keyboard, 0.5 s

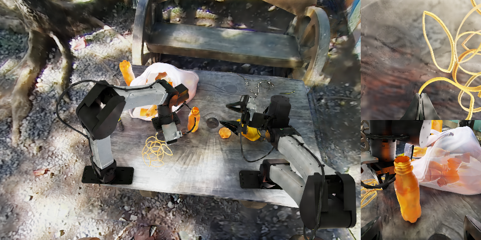R 169 720 394, -90 23 36, 38 5 92, 75. L -62 839 362, 1 96 -27, -93 -9 -36, 3. Camera 878, -1 89 46, 100 1 0

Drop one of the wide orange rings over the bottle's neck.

R> d1 f1 x1 L> d34 r114 w9 i1 q15 l1 x2
